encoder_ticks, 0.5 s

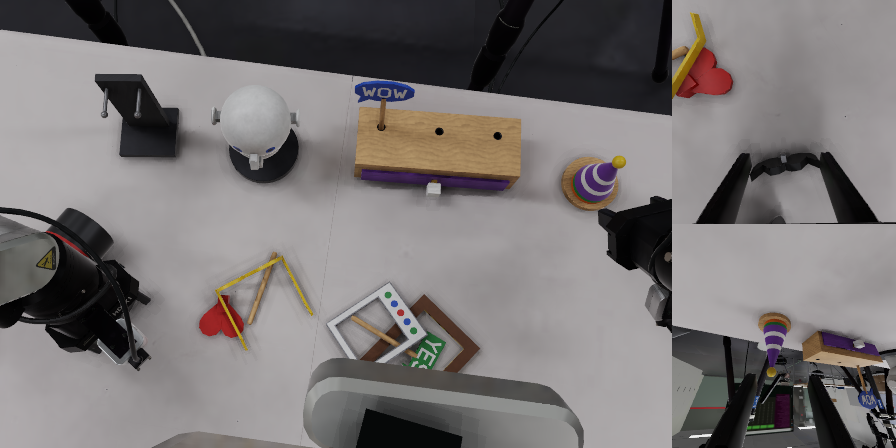R joints -12 -56 17 -100 -46 37 92, 388 -315 144, 56 21 -80, -36 93 0, 53. L joints -36 64 -69 -83 -92 -41 19, 188 314 27, -17 -25 -95, -83 56 0, 73. Camera 129 11 934, 24 3 -97, 13 -99 0
1913,1412,2240,913,1520,2474,3093,53,1633,2782,1268,1107,996,1578,2264,73

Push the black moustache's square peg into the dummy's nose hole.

1921,1414,2236,901,1532,2479,3102,54,1633,2806,1269,1070,987,1577,2240,32
